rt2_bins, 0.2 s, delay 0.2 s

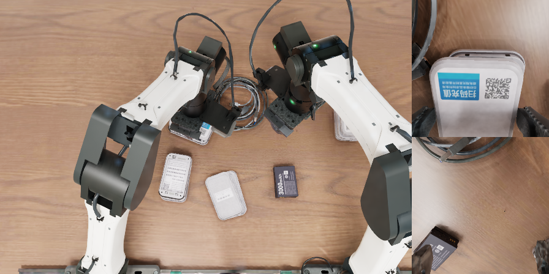R 338 -132 108, -2 0 -100, 67 -74 -1, 79. L 358 78 36, -4 2 -100, -92 39 4, 60. Camera 26 38 890, 33 2 -95, 0 -100 -2

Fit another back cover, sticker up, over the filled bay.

0 128 128 128 128 128 128 48 128 128 128 128 128 128 113
